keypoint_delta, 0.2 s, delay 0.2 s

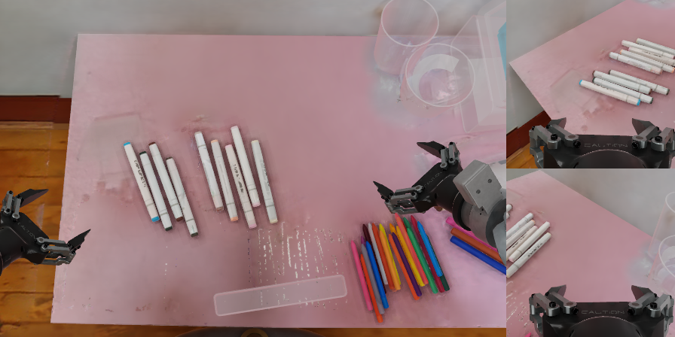R 232 974 298, -39 73 56, 76 -9 65, 96. L -296 984 222, 40 74 54, 74 9 -66, 95. Camera 1097, 0 96 28, 100 0 0

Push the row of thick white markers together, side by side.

R428509531528527423454527462 L513508563473525425547525464
